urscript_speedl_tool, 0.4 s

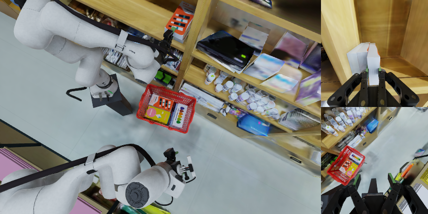R 92 743 -103, 46 88 13, 28 -1 -96, 90. L 72 695 592, 50 -3 87, -1 -100 -2, 31. Camera 782, 0 97 22, 100 0 0

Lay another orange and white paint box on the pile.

speedl(in_tool([0.000, 0.000, 0.000, 0.00, 0.00, 0.00]), a=5) # right
rq_move(0) # right
speedl(in_tool([0.000, -0.003, 0.001, 0.01, 0.00, -0.01]), a=5) # left
rq_move(109) # left
